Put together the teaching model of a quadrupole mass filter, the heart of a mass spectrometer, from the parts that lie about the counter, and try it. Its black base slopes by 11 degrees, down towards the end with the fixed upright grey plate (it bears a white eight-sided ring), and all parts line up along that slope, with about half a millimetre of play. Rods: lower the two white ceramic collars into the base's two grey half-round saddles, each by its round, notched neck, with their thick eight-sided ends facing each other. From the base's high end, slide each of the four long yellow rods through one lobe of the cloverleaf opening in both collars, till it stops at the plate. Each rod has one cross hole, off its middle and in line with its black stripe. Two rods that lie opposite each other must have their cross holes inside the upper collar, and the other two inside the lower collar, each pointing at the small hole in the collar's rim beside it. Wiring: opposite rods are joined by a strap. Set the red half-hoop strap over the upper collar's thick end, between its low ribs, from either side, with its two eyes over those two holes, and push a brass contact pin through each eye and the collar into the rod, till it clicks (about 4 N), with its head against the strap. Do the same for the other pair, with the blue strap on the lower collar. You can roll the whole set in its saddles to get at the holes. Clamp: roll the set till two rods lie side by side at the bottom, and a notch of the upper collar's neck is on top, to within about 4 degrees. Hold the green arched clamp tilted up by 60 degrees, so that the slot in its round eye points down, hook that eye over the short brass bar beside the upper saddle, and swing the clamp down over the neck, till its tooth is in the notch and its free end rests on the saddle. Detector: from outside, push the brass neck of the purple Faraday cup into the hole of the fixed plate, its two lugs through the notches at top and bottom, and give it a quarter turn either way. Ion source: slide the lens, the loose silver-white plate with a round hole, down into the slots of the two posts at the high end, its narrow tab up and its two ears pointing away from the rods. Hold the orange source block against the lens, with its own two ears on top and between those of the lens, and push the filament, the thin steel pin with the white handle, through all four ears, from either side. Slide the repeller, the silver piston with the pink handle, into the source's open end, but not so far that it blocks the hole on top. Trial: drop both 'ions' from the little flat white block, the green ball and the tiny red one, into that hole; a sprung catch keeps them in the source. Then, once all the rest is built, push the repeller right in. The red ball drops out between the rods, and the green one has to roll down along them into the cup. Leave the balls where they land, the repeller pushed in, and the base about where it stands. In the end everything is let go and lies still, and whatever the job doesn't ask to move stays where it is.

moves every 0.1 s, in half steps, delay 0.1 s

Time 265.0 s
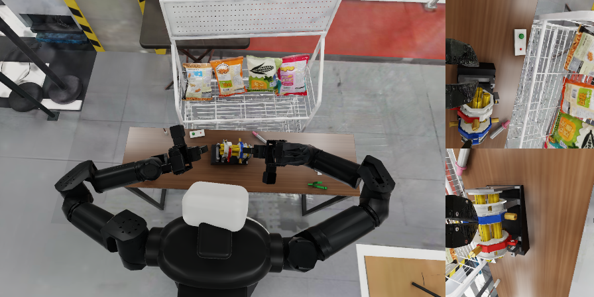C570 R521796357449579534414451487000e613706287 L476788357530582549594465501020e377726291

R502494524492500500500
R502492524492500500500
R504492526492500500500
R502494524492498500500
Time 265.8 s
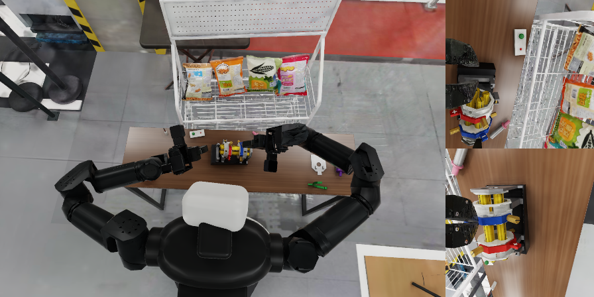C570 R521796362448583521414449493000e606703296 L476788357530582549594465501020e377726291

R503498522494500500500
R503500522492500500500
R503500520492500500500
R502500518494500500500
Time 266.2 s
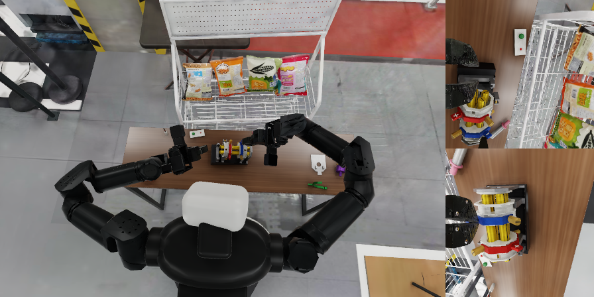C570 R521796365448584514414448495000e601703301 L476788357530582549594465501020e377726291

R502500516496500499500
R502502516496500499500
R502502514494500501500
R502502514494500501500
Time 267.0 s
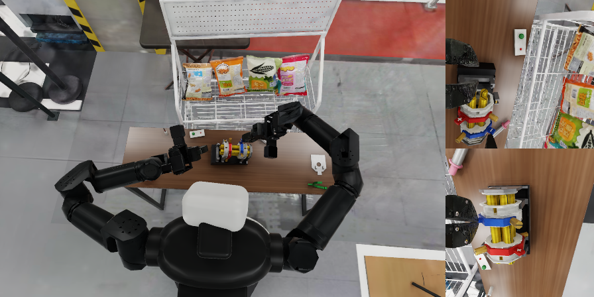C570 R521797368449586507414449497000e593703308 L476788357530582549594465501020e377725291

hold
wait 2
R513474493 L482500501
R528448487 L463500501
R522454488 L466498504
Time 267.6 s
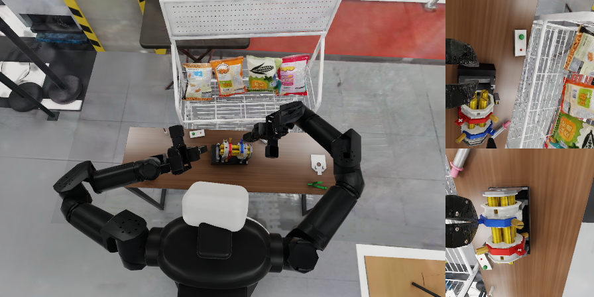C570 R523794368449586507414449499000e595702306 L474788357530582549594465501020e376724289

R520466481498508509525 L455498503
R531470467494518518525 L439498503
R529478476497516513521 L444500506
R522488472498516515508 L448498507
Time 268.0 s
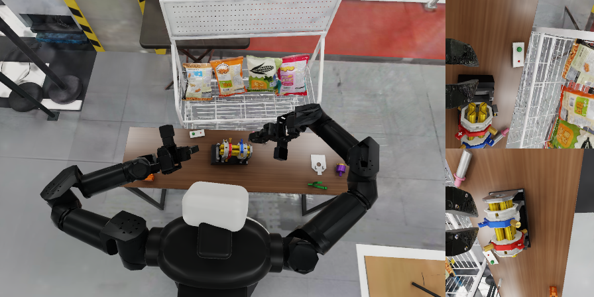C570 R530788365444582510418443507019e604700298 L465788357530582548594465501020e370719283

R528490462495522520500 L441500505
R541500457491530523500 L451500508
R531502453492528525500 L479500505
R530506455492528525500
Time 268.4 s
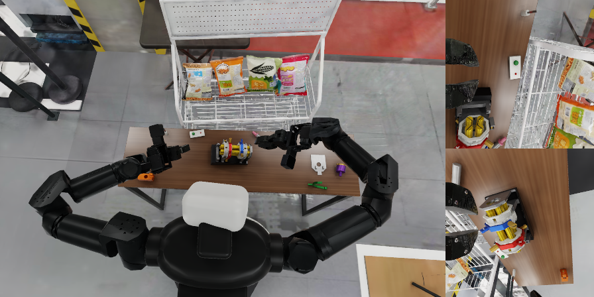C570 R537786359435574519430432523023e614703285 L456788358530582549594465501020e367715278

R528506458492528525500
R527508460492528525500
R527508460491528523500
R526508463491528523500
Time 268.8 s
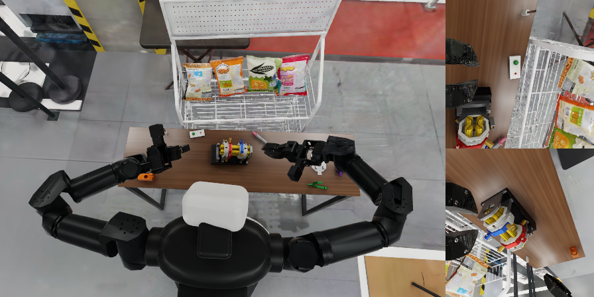C570 R544787352428563530449423540023e622706269 L456788358530582549594465501020e367715278

R524508463494528524500
R526510465494528524500
R526510463491528523500
R525510467491528523500
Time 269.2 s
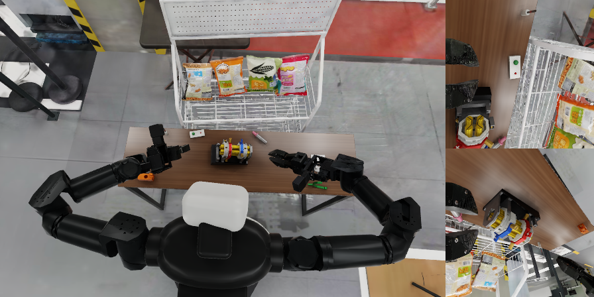C570 R551788346426552543473419551023e625707256 L456788358530582549594465501020e367715278

R522510465492528525500
R523512467492528525500
R525512467491528523500
R523510467491528523500
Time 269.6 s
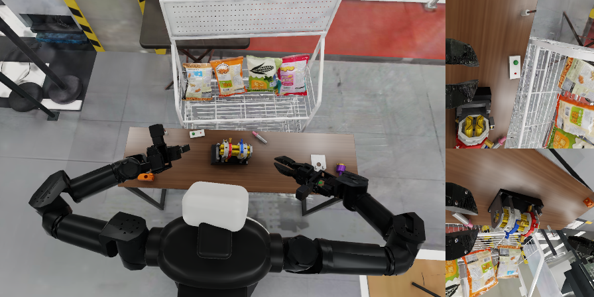C570 R557790341429542557499419558023e625708247 L456788358530582549594465501020e367715278

R523510467492528525500
R523512467492528525500
R523512467492528525500
R523512467492528525500
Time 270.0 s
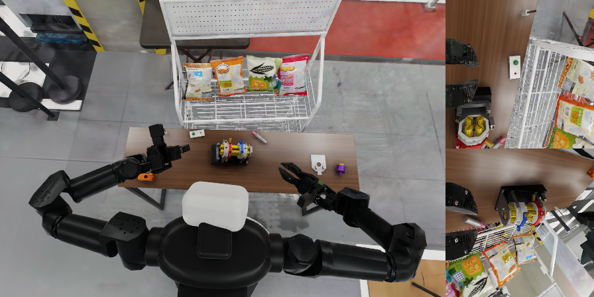C570 R563792336436533569525424560023e625708241 L456788358530582549594465501020e367715278

R521512468492528525500
R523512467492528525500
R523512467490528525500
R525514469489528523500e499506490
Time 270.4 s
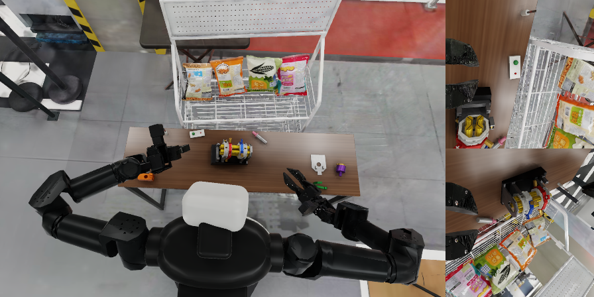C570 R569794331447526581550433555023e625708239 L456788358530582549594465501020e367715278

R526514471491528523500
R526510473494530524500
R526514473492528525500
R527520468491528523500
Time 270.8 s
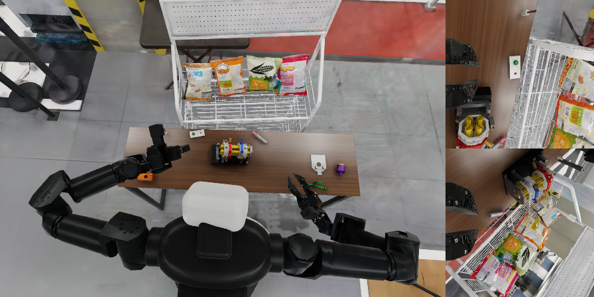C570 R575796326461523589572447545023e625709240 L456788358530582549594465501020e367715278

R529518470491528523500
R529520468491528523500
R531520469491528523500
R529520468492528525500
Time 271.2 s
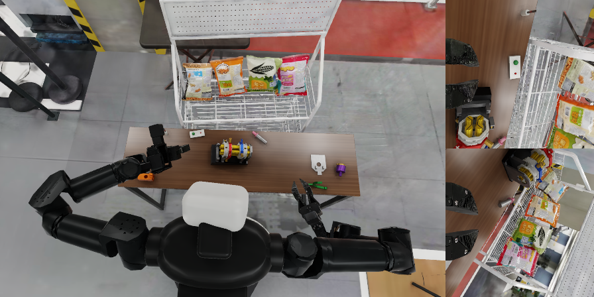C570 R582799321478522595588462529023e625713246 L456788358530582549594465501020e367715278

R533520467491528523500
R533524467489528523500
R535522468491528523500
R536524470492528525500
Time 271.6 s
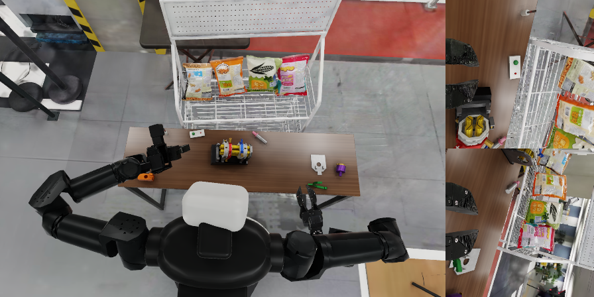C570 R589802315494525597597479511023e623718252 L456788358530582549594465501020e367715278

R540524471492528525500
R539526476493526520500
R536524480494522518500
R529518484496518516500e497516480
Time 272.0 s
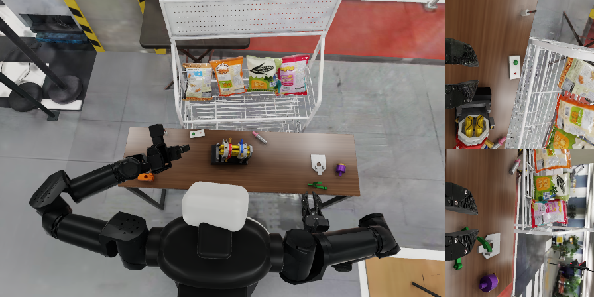C570 R598807310509530595600495492023e621724255 L456788358530582549594465501020e367715278

R516510492498510507500e503504470
R515508500499508504500
R511508510500508506500
R509508512500506506500
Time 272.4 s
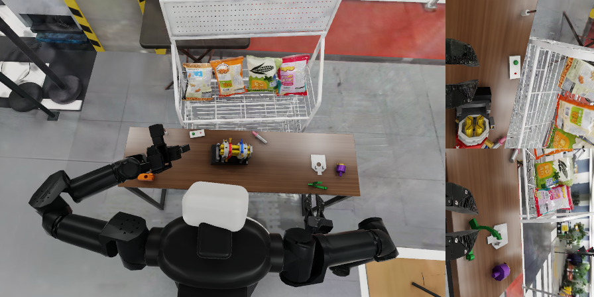C570 R602810309516533593599501483023e621727252 L456788358530582549594465501020e367715278

R509508510499504504500
R506506509499504504500e502500485
R506506509499504504500e501498481
R509506504499506504500
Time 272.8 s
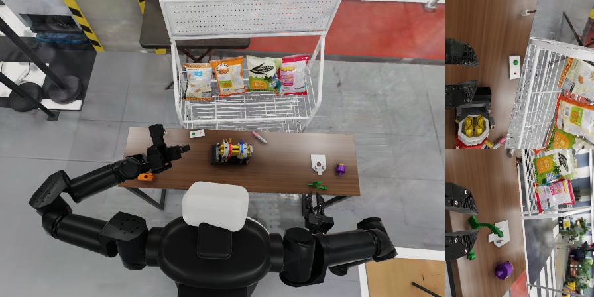C570 R604812311517534593598504481023e621728252 L456788358530582549594465501020e367715278

R504504507501506504500
R501502506
R501500504
hold
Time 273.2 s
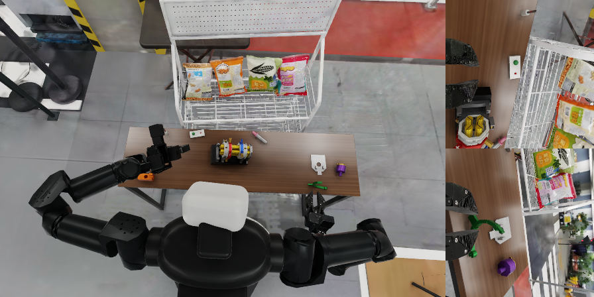C570 R605813311519534592597505478023e620728252 L456788358530582549594465501020e367715278

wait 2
R500506516
R501514529500500502500
R502512531
R502508524
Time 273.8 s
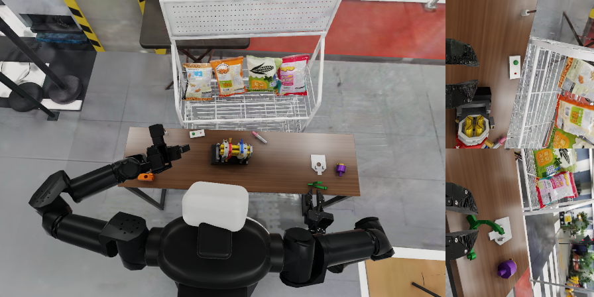C570 R605815315519534592597506477023e620730253 L456788358530582549594465501020e367715278

R503506522
R502504518e502498493
R504504516e503498489
R506502509
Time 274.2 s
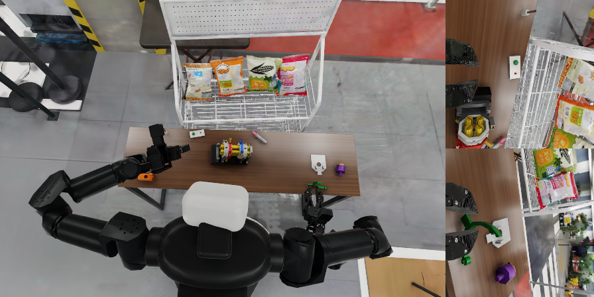C570 R605816319519534592597506478023e619730254 L456788358530582549594465501020e367715278

R501502510
R501502510
R500502515
R498502509500500502476
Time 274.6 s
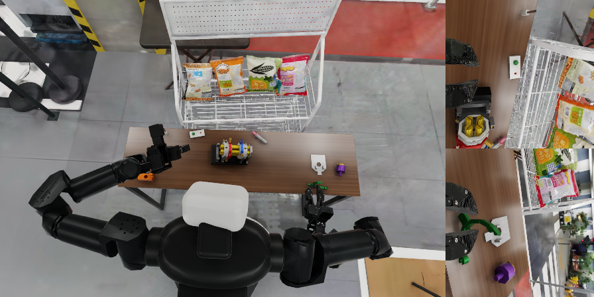C570 R606817321519534592597506477023e619730254 L456788358530582549594465501020e367715278

R497500505500500502476
R500498500500500500483
R500498500500500500494
R500500500500500500494
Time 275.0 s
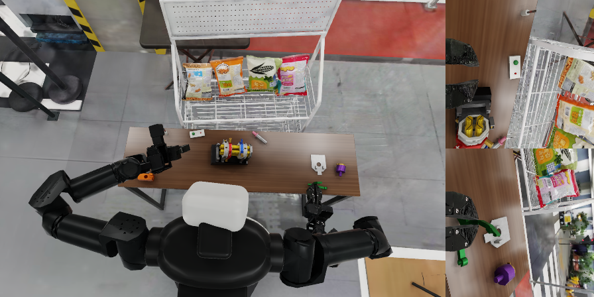C570 R606817322519534592597506477007e620730254 L456788358530582549594465501020e367715278

R500498502500500500494
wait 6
R494476500501496496494
R488450501504492491494
R470454505506484482494
R451468510508478475494
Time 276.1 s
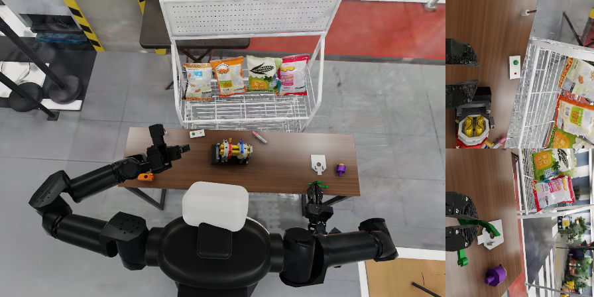C570 R604812321516532593598501483007e621726252 L456788358530582549594465501020e367715278

R447480511510476473494
R449488511510476473494
R451494510508476473494
R453496510510474473494
